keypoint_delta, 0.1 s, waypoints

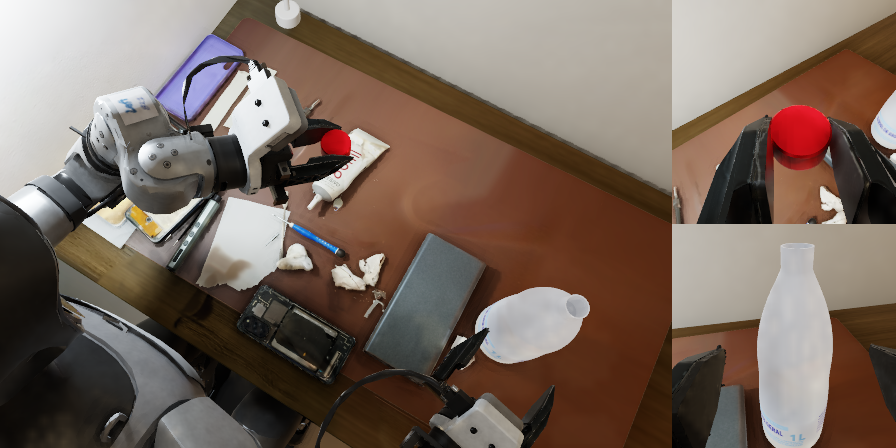R 189 555 30, 68 9 73, 73 0 -68, 79. L 4 465 238, 88 35 34, 36 1 -93, 29. Camera 755, 1 95 32, 100 -1 0

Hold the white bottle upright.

R501501499495499504502497500 L500500501490500528510500473
